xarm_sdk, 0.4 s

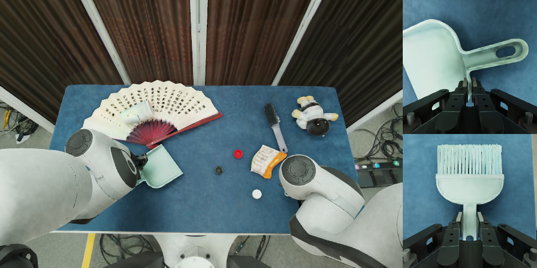R 336 -350 44, 0 -36 -93, -100 -8 3, 20. L 401 206 40, 7 -13 -99, -38 91 -15, 5. Camera 211 -32 850, 37 2 -93, 4 -100 -1
right.set_servo_cartesian([335.9, -349.7, 43.5, 178.3, -21.3, -85.0])
right.set_gripper_position(199)
left.set_servo_cartesian([401.1, 206.2, 40.3, -171.3, 1.0, -157.2])
left.set_gripper_position(49)

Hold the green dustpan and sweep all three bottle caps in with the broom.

right.set_servo_cartesian([328.0, -367.5, 121.8, 179.7, -3.7, -80.2])
right.set_gripper_position(0)
left.set_servo_cartesian([386.2, 158.8, 73.2, -171.1, 0.1, -163.4])
left.set_gripper_position(2)
